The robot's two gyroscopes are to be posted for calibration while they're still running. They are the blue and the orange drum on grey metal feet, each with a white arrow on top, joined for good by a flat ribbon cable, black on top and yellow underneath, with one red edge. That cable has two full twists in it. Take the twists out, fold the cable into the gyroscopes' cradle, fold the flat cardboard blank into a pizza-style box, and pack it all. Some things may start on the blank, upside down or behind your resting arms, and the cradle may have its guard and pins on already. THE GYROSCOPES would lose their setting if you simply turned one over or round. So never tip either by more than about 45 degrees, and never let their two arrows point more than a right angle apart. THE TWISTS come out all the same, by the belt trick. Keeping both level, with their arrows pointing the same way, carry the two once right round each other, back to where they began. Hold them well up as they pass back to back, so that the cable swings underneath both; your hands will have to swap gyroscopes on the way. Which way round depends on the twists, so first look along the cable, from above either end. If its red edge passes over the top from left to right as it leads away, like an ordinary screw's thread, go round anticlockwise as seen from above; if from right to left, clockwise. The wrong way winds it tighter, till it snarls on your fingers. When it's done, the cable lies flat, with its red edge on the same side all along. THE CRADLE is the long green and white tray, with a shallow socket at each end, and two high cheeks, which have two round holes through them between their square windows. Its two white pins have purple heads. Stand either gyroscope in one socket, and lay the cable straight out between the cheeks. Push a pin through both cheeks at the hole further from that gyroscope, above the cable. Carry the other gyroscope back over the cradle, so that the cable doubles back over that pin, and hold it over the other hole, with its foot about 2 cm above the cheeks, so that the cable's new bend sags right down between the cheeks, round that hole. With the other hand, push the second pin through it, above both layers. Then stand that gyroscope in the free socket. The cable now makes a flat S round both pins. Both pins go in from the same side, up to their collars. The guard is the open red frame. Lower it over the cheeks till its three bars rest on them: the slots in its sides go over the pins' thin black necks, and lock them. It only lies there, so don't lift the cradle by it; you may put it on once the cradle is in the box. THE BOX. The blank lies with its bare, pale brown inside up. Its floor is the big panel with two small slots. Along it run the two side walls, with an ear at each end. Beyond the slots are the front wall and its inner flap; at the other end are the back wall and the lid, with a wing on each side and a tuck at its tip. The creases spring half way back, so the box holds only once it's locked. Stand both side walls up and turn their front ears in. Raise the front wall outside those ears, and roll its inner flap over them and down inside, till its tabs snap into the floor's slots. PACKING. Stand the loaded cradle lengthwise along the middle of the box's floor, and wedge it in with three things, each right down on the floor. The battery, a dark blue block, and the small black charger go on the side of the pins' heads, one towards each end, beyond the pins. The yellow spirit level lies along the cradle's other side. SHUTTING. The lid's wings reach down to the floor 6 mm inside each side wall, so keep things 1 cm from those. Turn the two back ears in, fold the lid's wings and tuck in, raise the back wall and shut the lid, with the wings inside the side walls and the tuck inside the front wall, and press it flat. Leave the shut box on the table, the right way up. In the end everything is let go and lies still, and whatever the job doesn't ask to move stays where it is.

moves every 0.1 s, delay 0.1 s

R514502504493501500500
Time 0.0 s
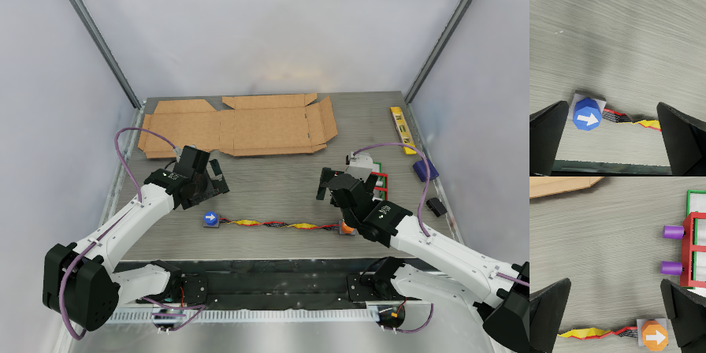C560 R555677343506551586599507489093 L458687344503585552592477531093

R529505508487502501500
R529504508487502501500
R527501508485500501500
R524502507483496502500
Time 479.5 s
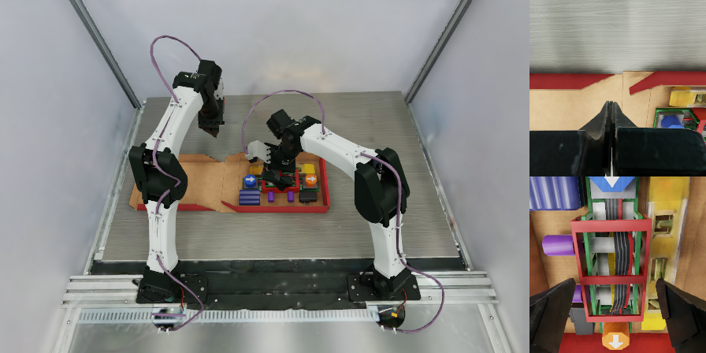C560 R511690364459591502502499600083 L459677396501593536600500498000

R507471490497500498500
R510490487495500497500
R507493490497500498500
R504491495
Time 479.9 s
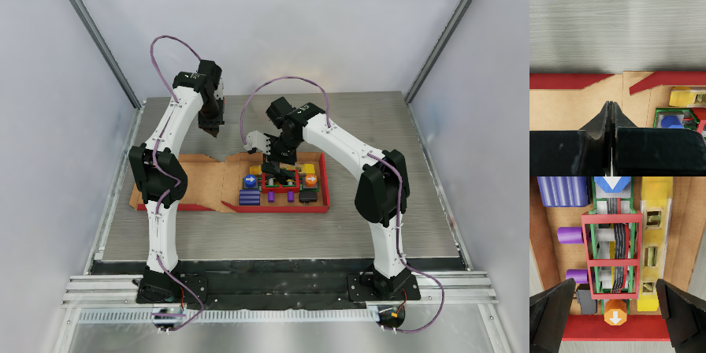C560 R512685362461592499502502600083 L459677396501593536600500498000

R502491497
R502491498
R501491498
R501491498
R501491498
R501491498
R501491498
R501491498
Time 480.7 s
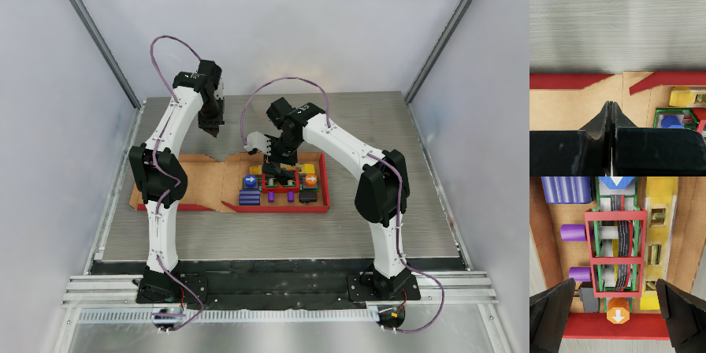C560 R513685362462592498502502600083 L459677396501593536600500498000

R500491499
R500491500
R499491501
R499491501
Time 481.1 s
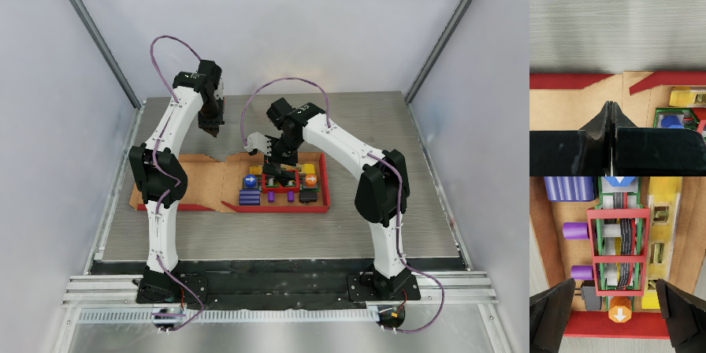C560 R513685361462593498502503600083 L459677396501593536600500498000

R499491501
R499491501
R499491501
R499491501
R499491501
R499491501
R499491501
R499491501
R499493501
R499497501
hold
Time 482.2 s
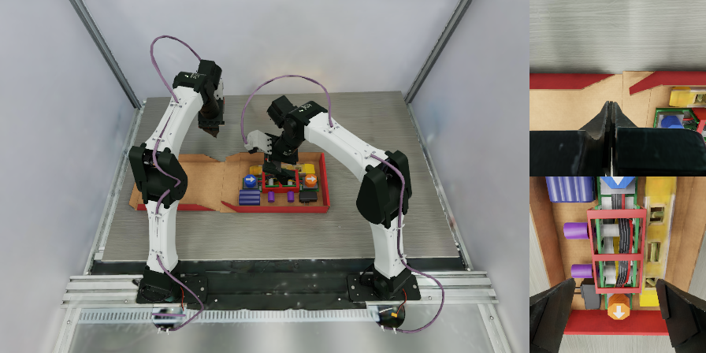C560 R513682362461592500502501600083 L459677396501593536600500498000

hold
hold
R504496501496505502500 L509510505
R507490502493511505500 L518521510
R508488502492513506500 L522526513
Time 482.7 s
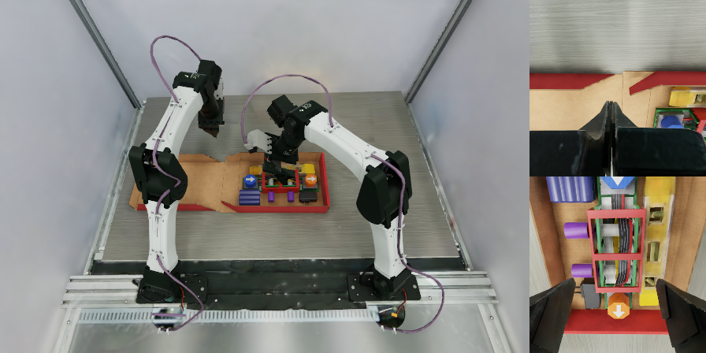C560 R513681362460592500503502600083 L459677396501593536600500499000

R511485502489517508500 L527538517
R513481502487520509500 L531549519
R509482500488517508500 L526544518
R509479499487519509500 L520545514
